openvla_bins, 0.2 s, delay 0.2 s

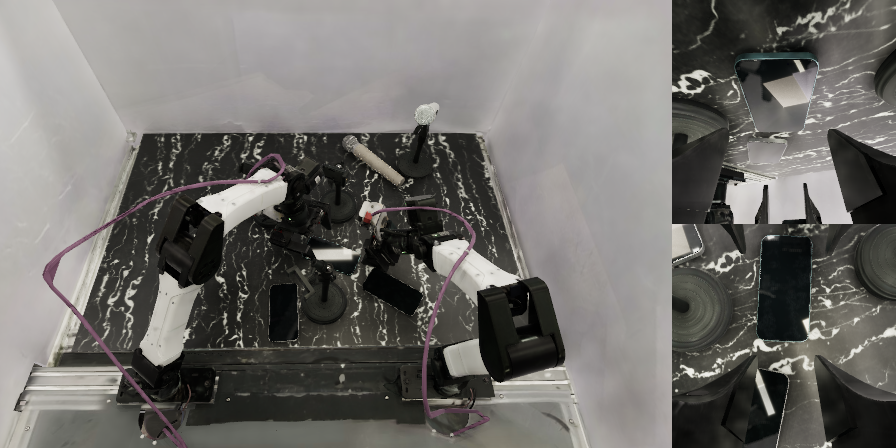R 79 66 959, -76 5 65, 37 -79 49, 53. L -46 43 1014, 16 55 82, 39 -80 45, 90. Camera 939, 2 -54 -84

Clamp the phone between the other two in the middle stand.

128 128 128 128 128 128 146 125 133 135 125 126 128 255
